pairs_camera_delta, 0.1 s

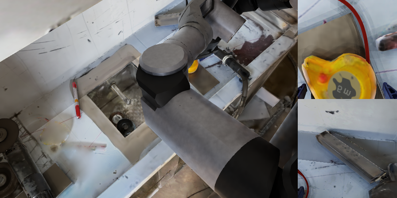R 212 -301 793, -61 -20 76, 65 -69 33, 103. L 135 -125 865, -8 20 98, 95 -29 14, 84. Camera 756, 0 -44 -90

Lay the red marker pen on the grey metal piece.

L: position x=+0 y=-6 z=-15 rotation rx=-0.2 ry=+0.0 rz=+0.0 grip=+1
